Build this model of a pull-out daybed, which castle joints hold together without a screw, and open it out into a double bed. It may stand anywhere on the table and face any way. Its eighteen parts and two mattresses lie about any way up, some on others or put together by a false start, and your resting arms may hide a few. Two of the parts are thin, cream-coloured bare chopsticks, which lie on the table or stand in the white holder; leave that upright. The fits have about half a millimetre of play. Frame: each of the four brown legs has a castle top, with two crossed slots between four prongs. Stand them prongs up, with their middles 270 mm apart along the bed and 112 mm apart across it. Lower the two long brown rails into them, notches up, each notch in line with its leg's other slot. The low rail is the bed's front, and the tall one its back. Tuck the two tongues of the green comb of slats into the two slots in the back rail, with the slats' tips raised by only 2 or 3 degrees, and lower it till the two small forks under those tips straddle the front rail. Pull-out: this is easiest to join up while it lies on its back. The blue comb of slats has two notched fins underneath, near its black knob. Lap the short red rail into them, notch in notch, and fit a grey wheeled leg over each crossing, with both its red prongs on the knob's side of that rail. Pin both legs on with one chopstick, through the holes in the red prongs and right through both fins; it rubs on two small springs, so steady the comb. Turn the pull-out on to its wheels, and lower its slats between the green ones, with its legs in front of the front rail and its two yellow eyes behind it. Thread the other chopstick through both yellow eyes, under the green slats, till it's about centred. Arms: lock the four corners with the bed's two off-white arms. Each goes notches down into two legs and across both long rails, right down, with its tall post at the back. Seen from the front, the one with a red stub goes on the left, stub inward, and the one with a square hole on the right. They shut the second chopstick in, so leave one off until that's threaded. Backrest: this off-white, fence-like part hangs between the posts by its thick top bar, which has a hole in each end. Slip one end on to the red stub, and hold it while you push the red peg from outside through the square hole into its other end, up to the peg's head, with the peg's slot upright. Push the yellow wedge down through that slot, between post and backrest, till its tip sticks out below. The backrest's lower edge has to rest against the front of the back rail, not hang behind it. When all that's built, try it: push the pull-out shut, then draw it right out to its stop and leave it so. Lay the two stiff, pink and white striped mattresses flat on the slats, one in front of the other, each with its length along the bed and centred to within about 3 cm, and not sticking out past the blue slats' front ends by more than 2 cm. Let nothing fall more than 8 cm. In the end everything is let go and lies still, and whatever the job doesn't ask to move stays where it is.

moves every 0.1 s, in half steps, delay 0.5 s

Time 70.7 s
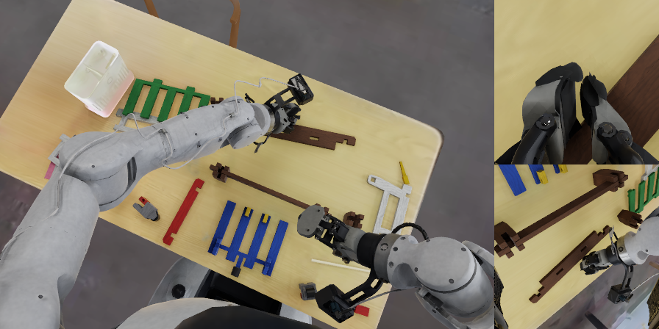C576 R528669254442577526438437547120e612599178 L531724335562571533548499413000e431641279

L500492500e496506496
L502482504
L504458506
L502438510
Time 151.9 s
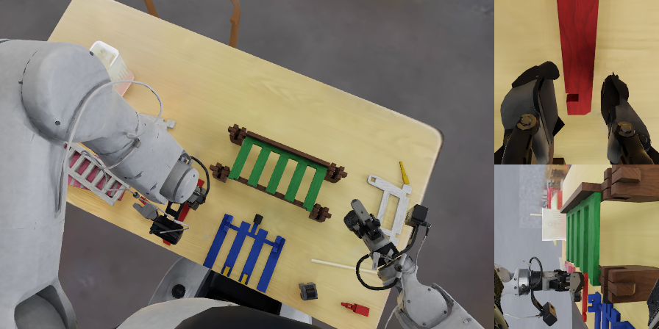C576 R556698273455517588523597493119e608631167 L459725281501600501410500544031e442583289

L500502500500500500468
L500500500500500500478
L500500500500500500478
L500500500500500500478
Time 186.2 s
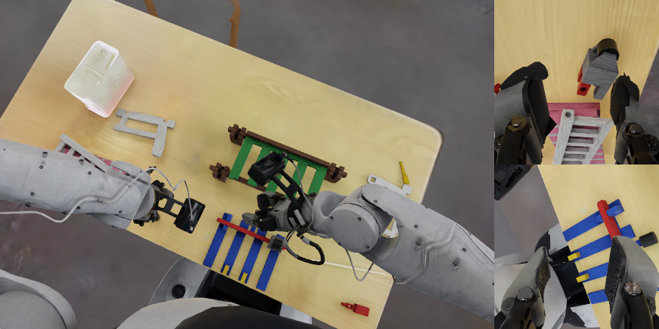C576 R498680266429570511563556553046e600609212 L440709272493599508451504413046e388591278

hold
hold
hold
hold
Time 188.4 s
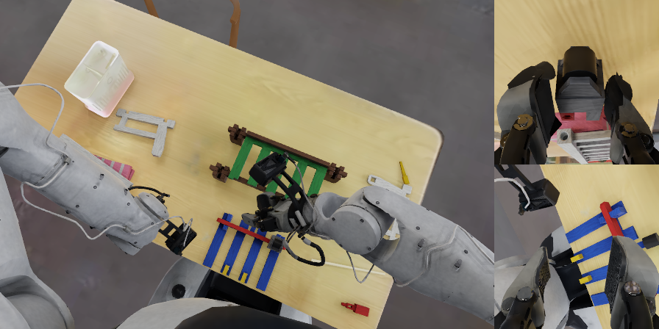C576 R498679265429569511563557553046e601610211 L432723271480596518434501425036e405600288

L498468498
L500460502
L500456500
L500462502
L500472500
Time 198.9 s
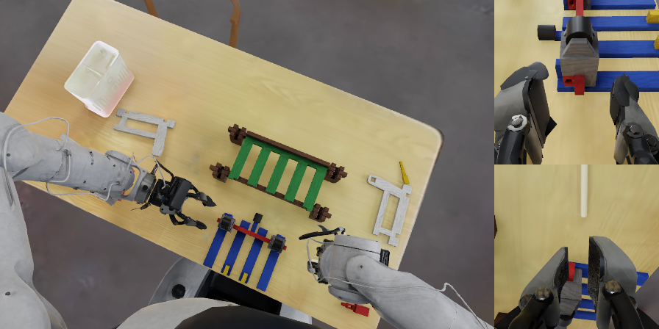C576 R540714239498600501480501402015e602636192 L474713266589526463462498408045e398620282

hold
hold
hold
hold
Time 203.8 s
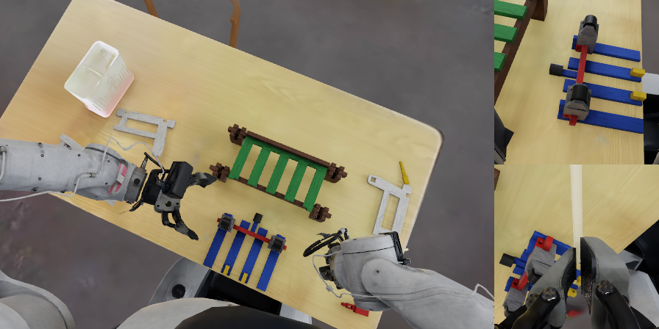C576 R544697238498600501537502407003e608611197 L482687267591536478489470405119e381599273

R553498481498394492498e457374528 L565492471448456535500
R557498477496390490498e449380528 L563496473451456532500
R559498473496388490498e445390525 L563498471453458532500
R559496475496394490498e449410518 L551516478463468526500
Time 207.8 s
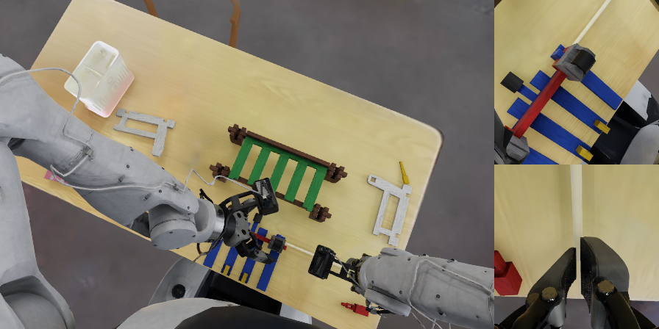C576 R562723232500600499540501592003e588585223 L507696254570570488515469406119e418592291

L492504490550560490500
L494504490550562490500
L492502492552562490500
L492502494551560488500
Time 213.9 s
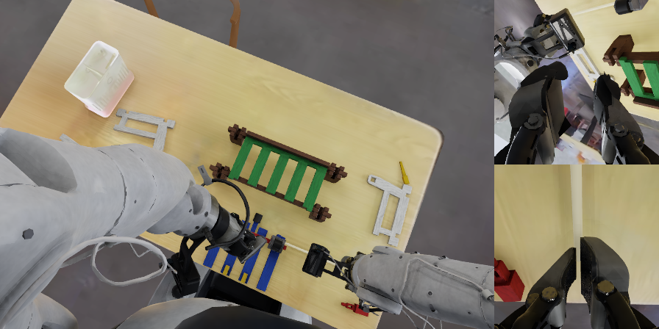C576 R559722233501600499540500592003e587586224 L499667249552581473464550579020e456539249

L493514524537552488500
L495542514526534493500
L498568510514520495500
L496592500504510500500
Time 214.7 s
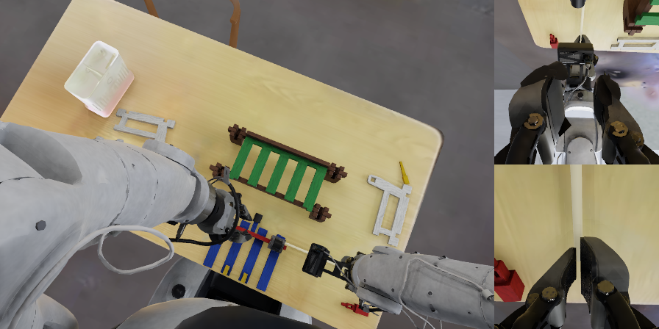C576 R559722233501600499540500592003e587586224 L495675258547586481537501593020e459544254

L498600498
L500574500
L500552498
L502524502
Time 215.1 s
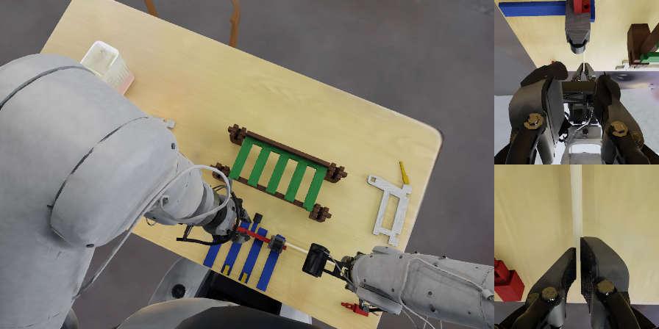C576 R559723233501600499540500592003e587586224 L495695258547586481538500592020e468561266

L502510502
L502502504
hold
hold
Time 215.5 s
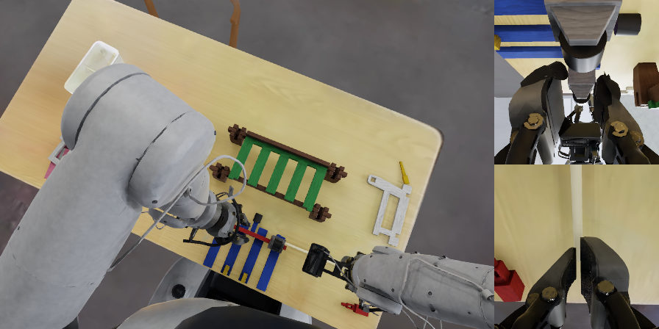C576 R559723233501600499540500592003e587586224 L495710258546586480538501592020e472576273

L506508502
L510514500
L516526495
L522534493
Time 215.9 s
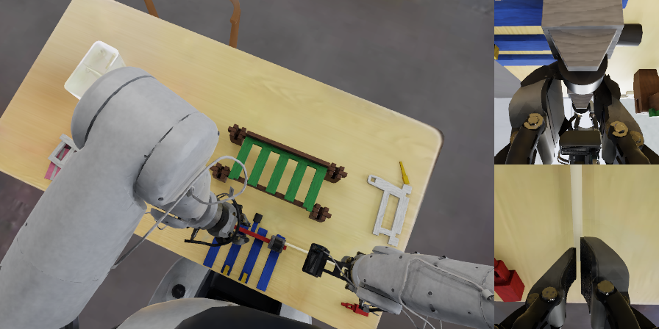C576 R559723233501600499540500592003e587586224 L494712257546586480538501593020e473578274

L522534491
L518530493
L512520495
L508512498
L506506500
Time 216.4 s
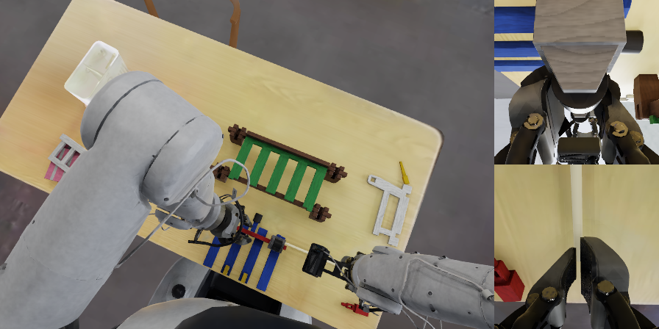C576 R559723233501600499540500592003e587586224 L497716257546586480538501593020e474582274

L504502500
L502500500502500500480
L502500500502500500480
L502500500500500500490
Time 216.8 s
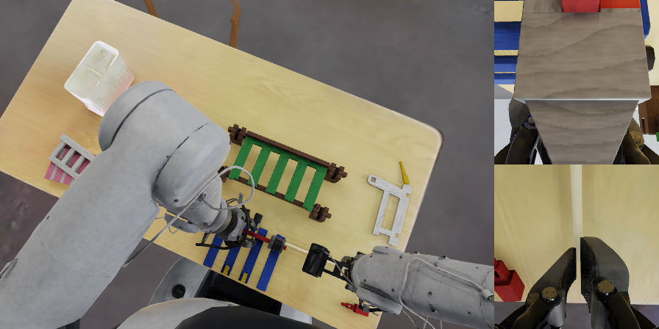C576 R559723233501600499540500592003e587586224 L499720256546586480538501593020e475586275

L500500500500500500491
L500500500500500500491
hold
hold
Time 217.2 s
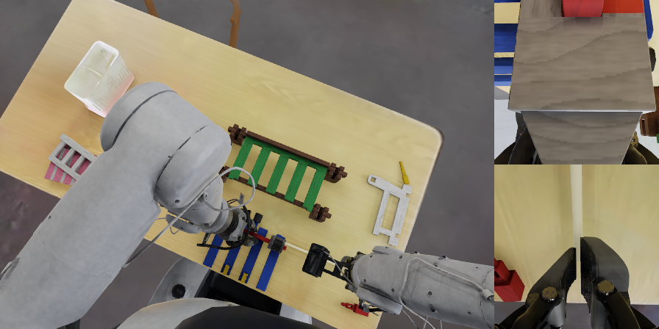C576 R559723233501600499540500592003e587586224 L500721256547586481538500593009e475587274

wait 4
R498500500
R494500500
R490500500
R488500501
R486500503500502500498
R484500503
R482500505
R482500507
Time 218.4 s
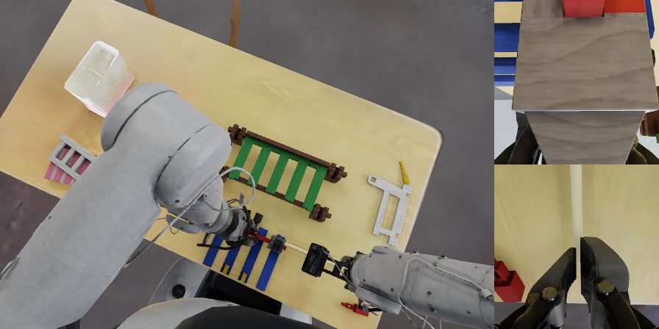C576 R558723233502600499540500592003e586586224 L500721256547586481538500593009e475587274

R480500509
R473500513
R467500516
R461500518
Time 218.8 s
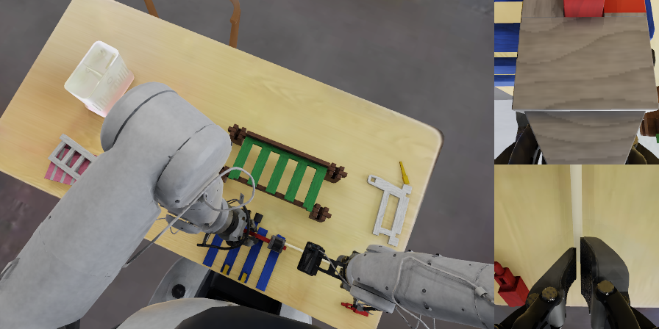C576 R556722234502600499541500591003e585587226 L500721256547586481538500593009e475587274

R459502518
R457502520
R459500520
R459500520
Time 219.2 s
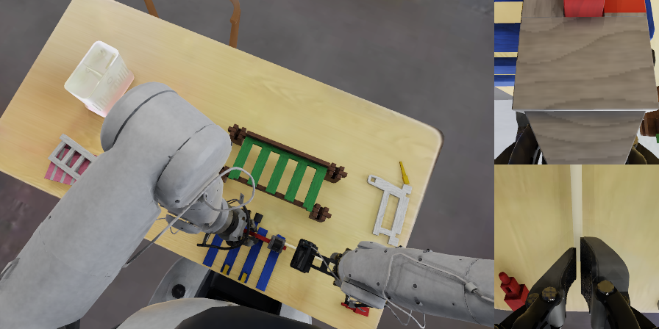C576 R550722236502600499541500591003e583589228 L500721256547586481538500593009e475587274

R459500518
R457500518
R457500520
R465500516
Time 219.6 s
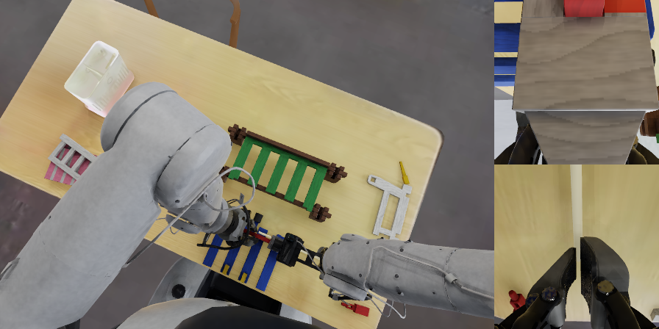C576 R543723239502600499541500591003e579590231 L500721256547586481538500593009e475587274

R475500513
R488500507
R494500502
hold
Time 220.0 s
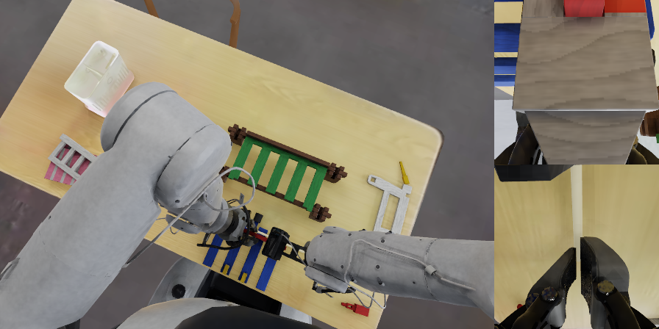C576 R535723243502600499541500591003e575592234 L500721256547586481538500593009e475587274

hold
R498500502
hold
R496500504
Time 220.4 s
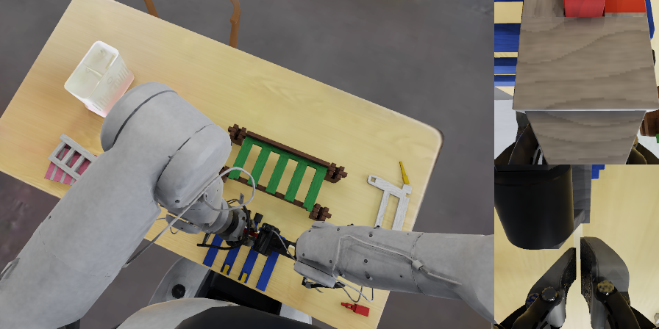C576 R532723244501600499541500591003e573593235 L500721256547586481538500593009e475587274

R494500504
R492500504
R492500504
R492500506
R492500506
R492500504
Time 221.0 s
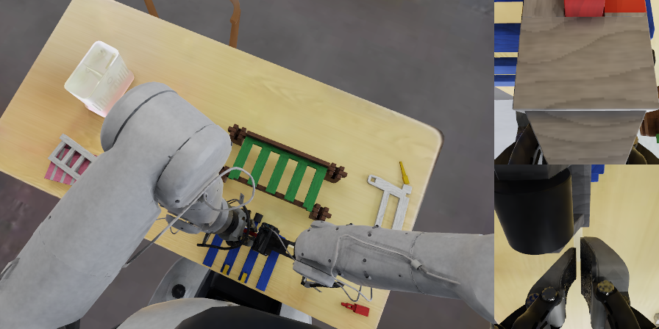C576 R531723245502600499541500591003e572594235 L500721256547586481538500593009e475587274

R492500504
R494500504
R494500504
hold
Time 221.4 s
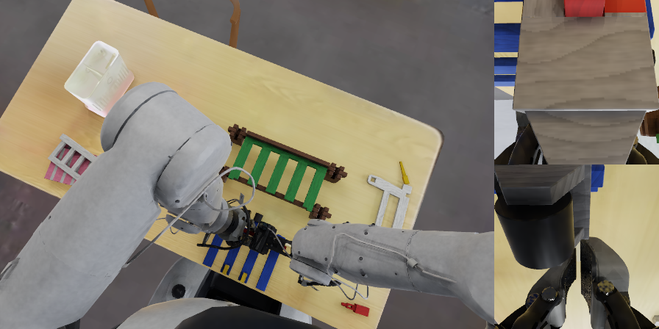C576 R529723245502600499541500591003e572594236 L500721256547586481538500593009e475587274

hold
hold
hold
R500500500500500500514
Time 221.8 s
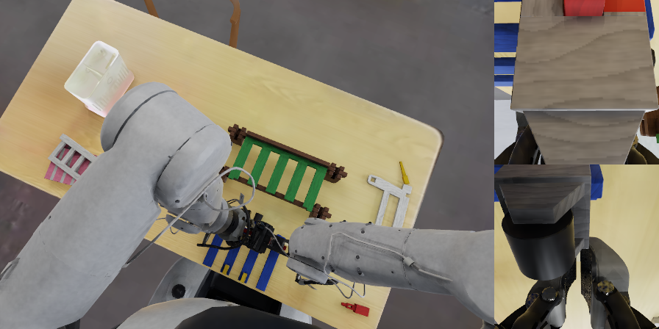C576 R528723246502600499541500591003e571594236 L500721256547586481538500593009e475587274

R502500500500500500513
R502500500500500500510
hold
hold
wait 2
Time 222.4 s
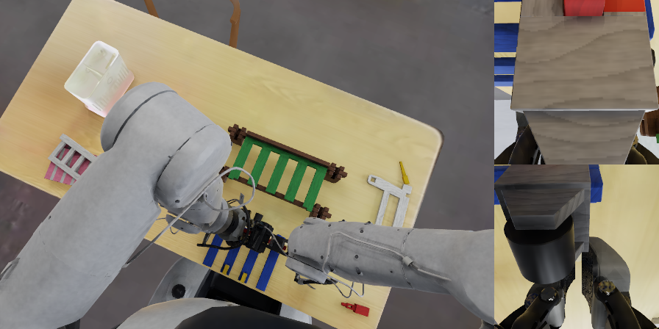C576 R528723246501600499541500591013e571594236 L500721256547586481538500593009e475587274

R500496500
R500492500
R500482500
R500474500
R500474500
R498478500
R498488500
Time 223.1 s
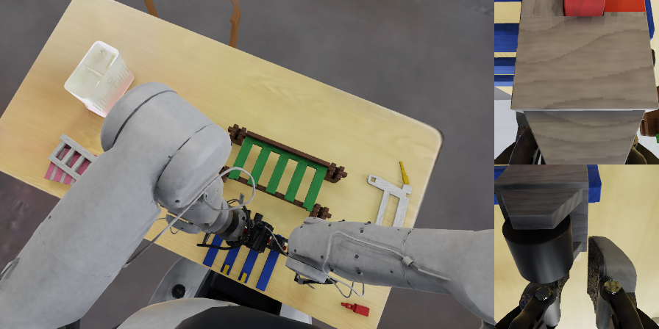C576 R528722246502600500541500591014e571594236 L500721256547586481538500593009e475587274

R500496500
hold
hold
R502498498504500510486
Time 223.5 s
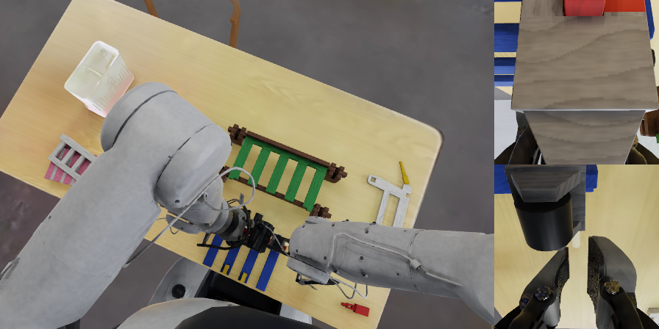C576 R528718246502600499541500591014e572591235 L500721256547586481538500593009e475587274

R506498496509500520486
R516500489516500539494
R521500485523500557500
R531500479525504563500
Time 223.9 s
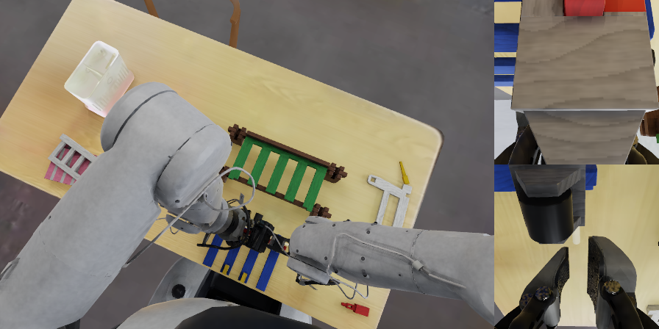C576 R528717246501600500541500591014e574590234 L500721256547586481538500593009e475587274

R531502479525504565500
R527520481519504553500
R527540485514504539500
R514542489507502520500
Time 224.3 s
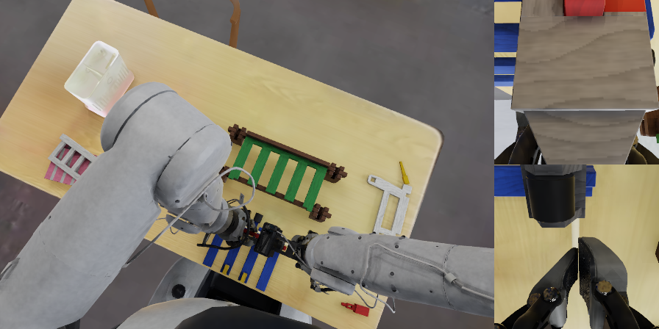C576 R529717246473596512539499592000e585591225 L500721256547586481538500593009e475587274

R512544491500502506500
R500522498e502526496
R500508500e504512494
hold
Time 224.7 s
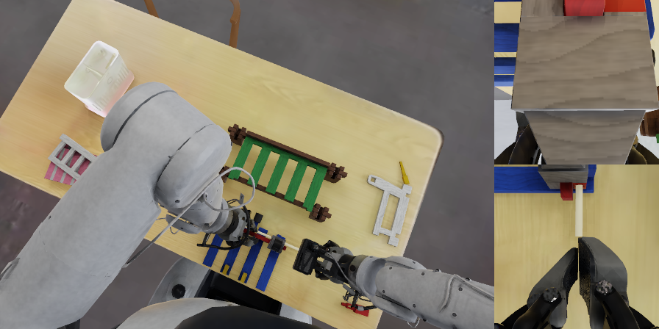C576 R533719244439575526539500592000e600599212 L500721256547586481538500593009e475587274

hold
hold
R496502500
R494502500
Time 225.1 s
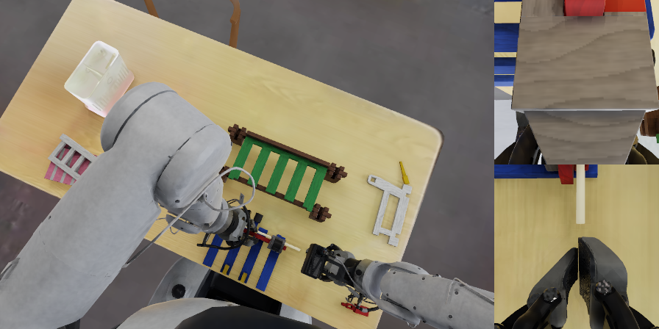C576 R534724243437573527540501592000e602606210 L500721256547586481538500593009e475587274

R490500502
R486500507
R482500507
R480500507
R480500507
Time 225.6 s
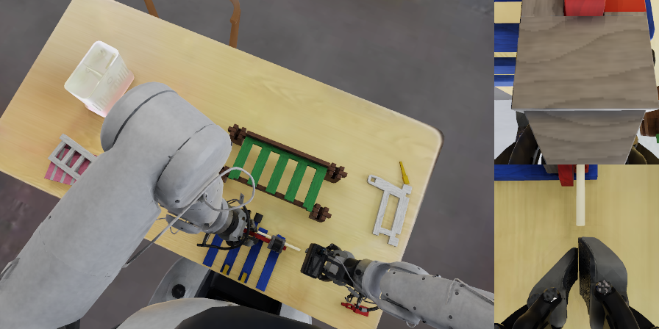C576 R534724243437573527540501592000e602606210 L500721256547586481538500593009e475587274

R478500507
R478500507
R478498507
R476498505
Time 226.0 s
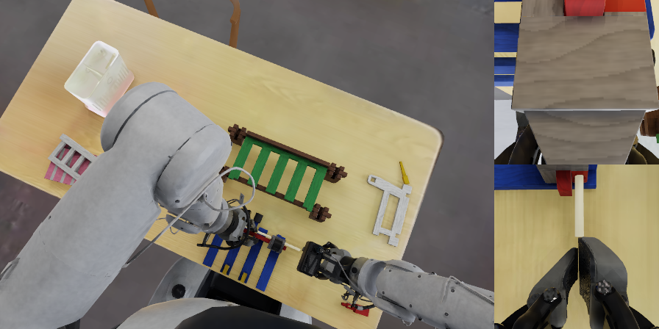C576 R531724244437573527540501592000e601607211 L500721256547586481538500593009e475587274

R472498507
R472498505
R476500503
R480500503
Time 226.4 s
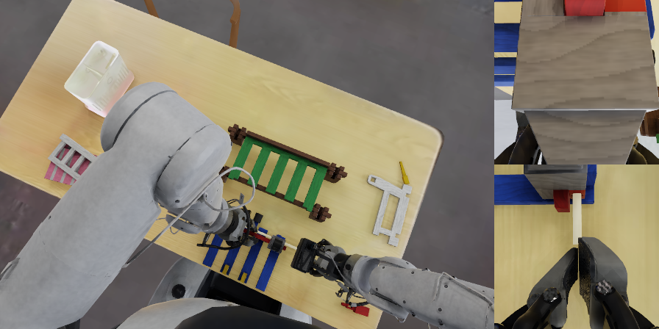C576 R529724246438573527541500591000e600608213 L499721256547586481538500593009e475587274

R484498501
R490498498
R492498498
R496498496
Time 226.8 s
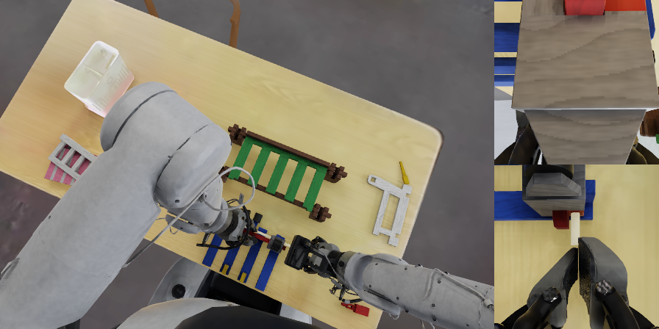C576 R525724248438573528540500591000e599608214 L499721256546586481538500593009e475587274

R502496494
R512492489
R521488485
R527488487
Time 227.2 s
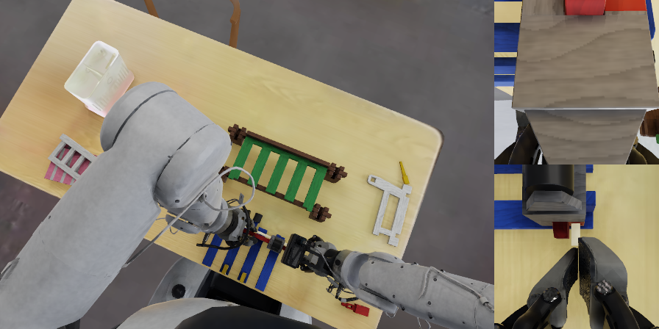C576 R524724248438573527540500592000e599608214 L499721256546586481538500593009e475587274

R532488490
R524492493
R518494495
R510496498
R506498502
hold
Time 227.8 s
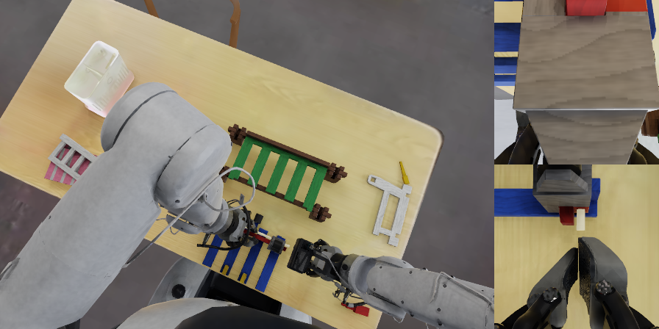C576 R528722245437573527540501592000e600606212 L500721256547586480538500592009e475587274

hold
R506486508500506508533 L500494500
R509470514503514518533 L500488500
R517444529506528534525 L500468500
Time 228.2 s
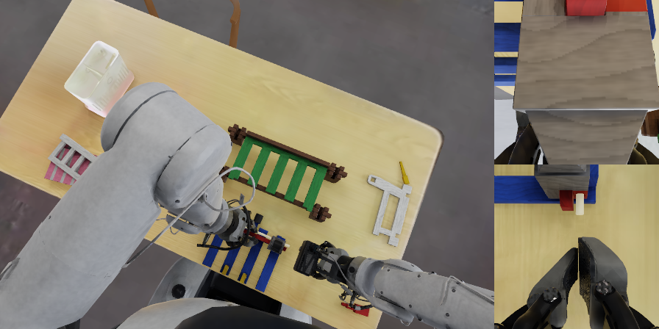C576 R530721244437573527540501592000e602605210 L500721256547586480538500593009e475587274

R522422537506536546507 L500450498
R528410547508542552500 L502424498
R528404551511544556500 L502408498
R528404547509546558500 L502388500
R526406543507544558500 L502376502
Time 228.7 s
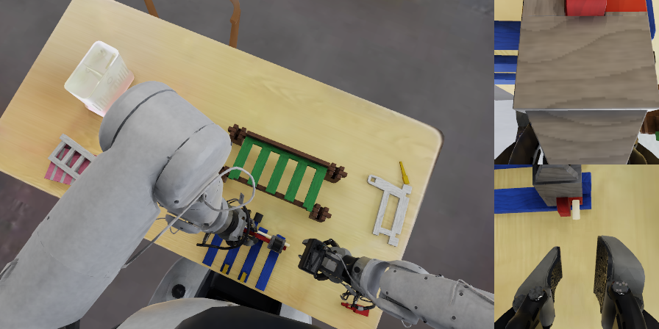C576 R530714246430563534548506588032e605605204 L499718256546586481538500593009e475583273

R524404543509544558500 L502368502
R524404543509544558500e506532456 L504366502
R520408541507542556500e502532466 L504366502
R518410541507540554500 L504366504
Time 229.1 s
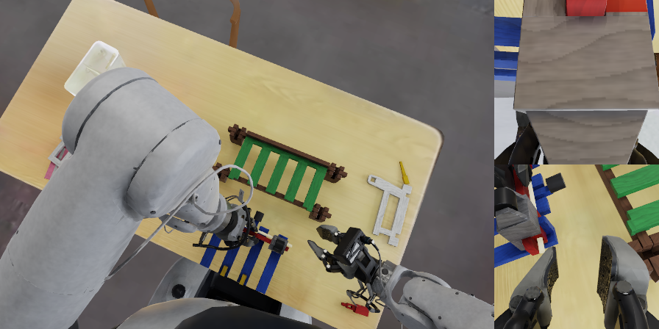C576 R535695256426530560566524571032e610608191 L499701255546586480538501593009e471567267

R506430542506528542500 L495388516492492500491
R496450542503520530500 L487408529482484503491
R490472535503510514500 L474446551464470510491
R485488523 L467472566453460512491
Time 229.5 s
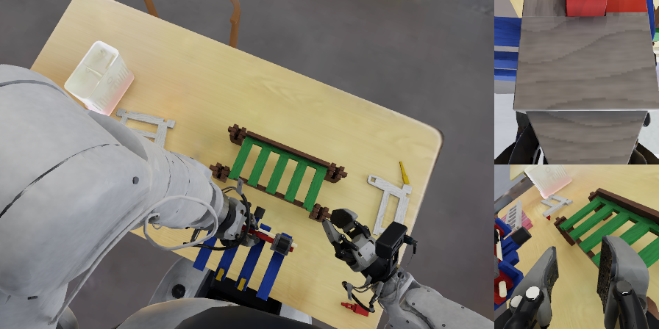C576 R540675266443498582571549551032e611612184 L499675255546586479538502593009e460545254

R493498512 L465494572445454515491
R498502504 L469500570441452517491e477548597
L481504565441454517491e416560618
L495502556439454513491
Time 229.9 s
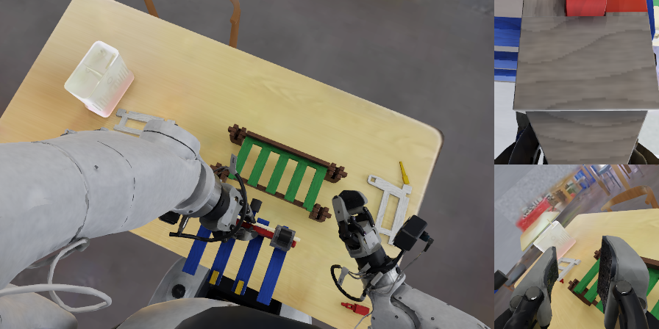C576 R541663274459484590565563542032e611616185 L496657259545584471527518595009e449536247

L518496545433452513491e430576595
L530496543427448516491e460580582
L550496538425448516491e469586574
L566496531423446516491e473588567
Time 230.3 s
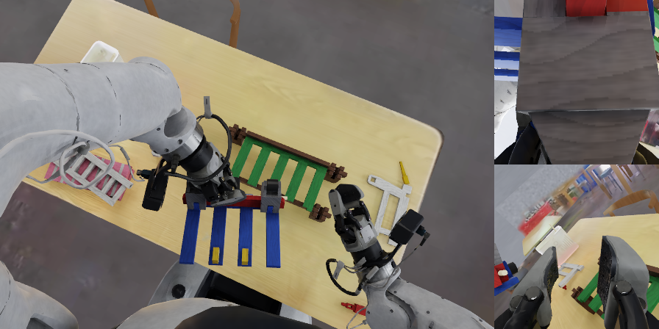C576 R540663276459483589565563542032e610616187 L490656273548576455492555583009e443543261

L583496520427448514491e490580553
L591498512435454513491
L594504504441460513491
L596508501445462513491
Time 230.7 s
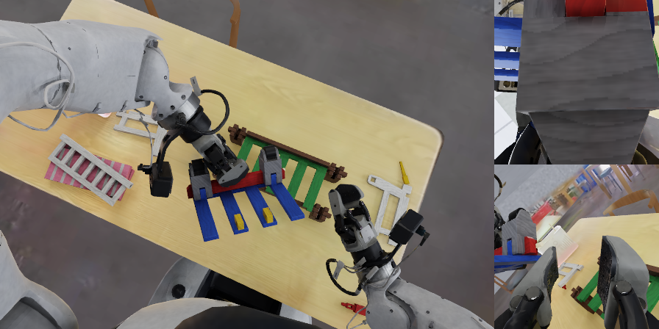C576 R540663276459484590565563542032e610616187 L495656281558560444462580547009e432555276

L574526496458472510491
L554544495472480507491
L526548495484490503491
L510540494
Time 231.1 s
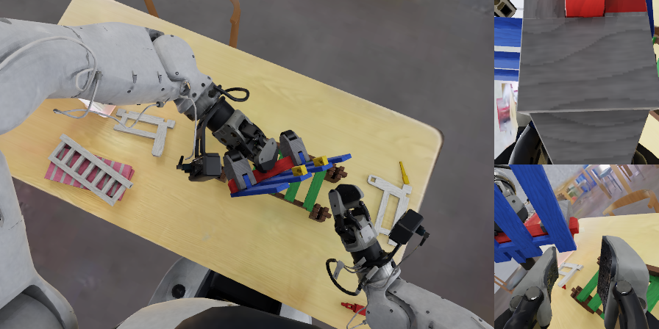C576 R540663276459484590565563542032e610616187 L513655285574538444447584487009e432569285

L502520498
L502504496
L502496496
L502496496
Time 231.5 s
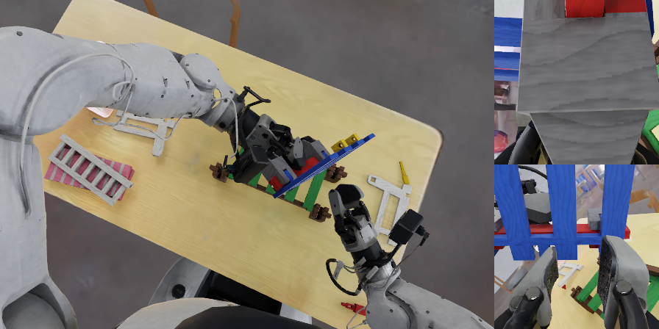C576 R540663276459484590565563542032e610616187 L524663285580531449446575461009e436578288

L502496498
L502496498
L502496498
hold
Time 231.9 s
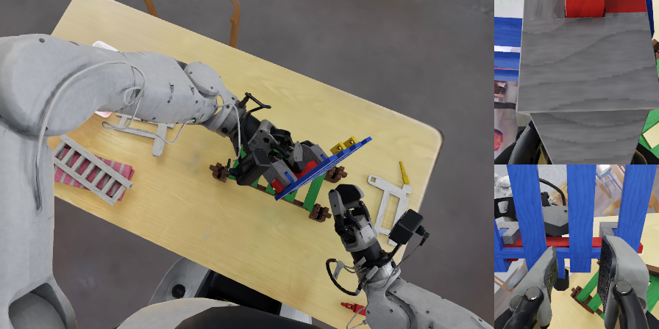C576 R540663276459484590565563542032e610617187 L524665285581530449447575460009e437581289

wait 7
R496498508502502502500
R493498514504504504500
R485496525504504506500
R482496533504506506500
R482494533
R485494529
R493494520
R495496512
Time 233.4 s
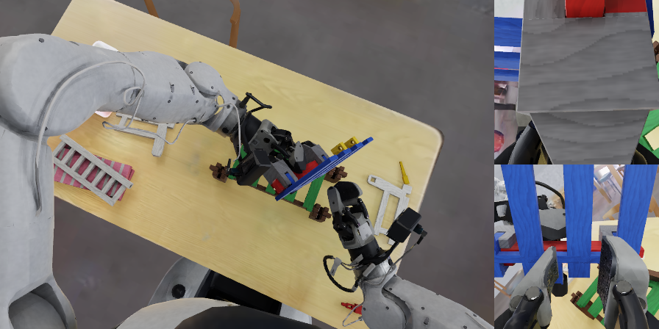C576 R539663278461481590565564541032e609618190 L524665285581530449447575460009e437581289

R498498506
hold
R500498502500498500468
R500498500500498500468
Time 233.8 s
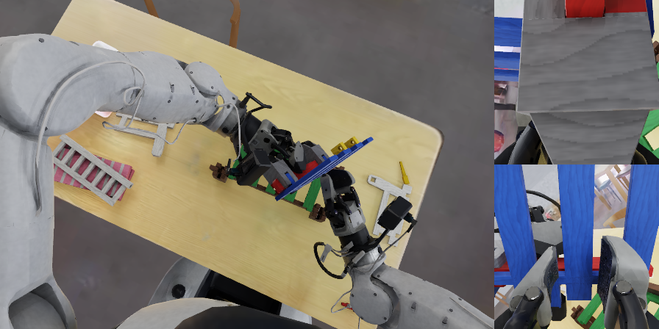C576 R536662284463479591565564541032e607620195 L524665285581530449447575460009e437581289

R500498500500500500477
R500498500500500500477
R500498500500500500477
hold
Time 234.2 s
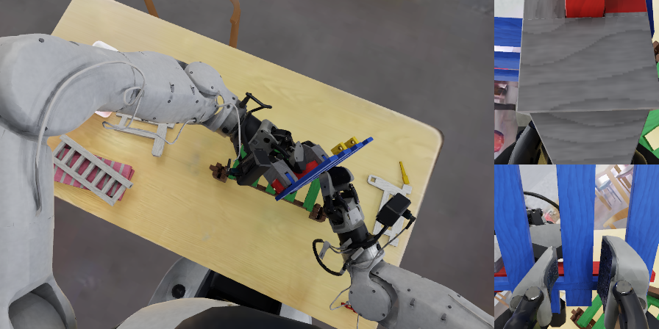C576 R536662285463479590565564541024e607620196 L524665285580530449447575460009e437581289

hold
hold
hold
L500500500500500500514
L500502500500500500511
L500502500500500500509
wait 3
L492500504
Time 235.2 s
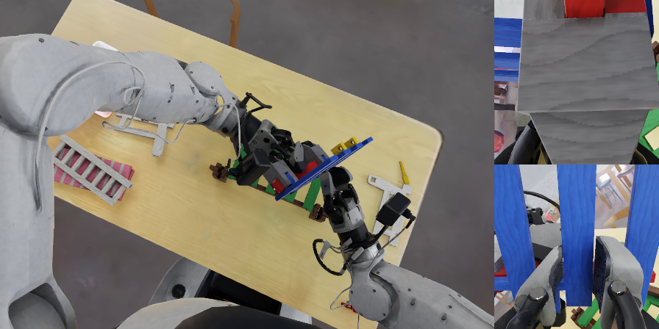C576 R536662285462480590565564541024e607620196 L524665285580530449447575460018e437581289

L486498509
L471492519
L459486528
L461488528
L471490521
L484496511
L492498506
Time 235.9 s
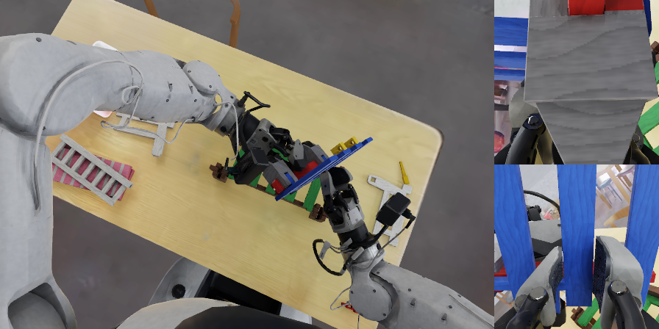C576 R536662285462480590565564541024e607620196 L522664286580529448447575460019e436581289

hold
hold
hold
hold
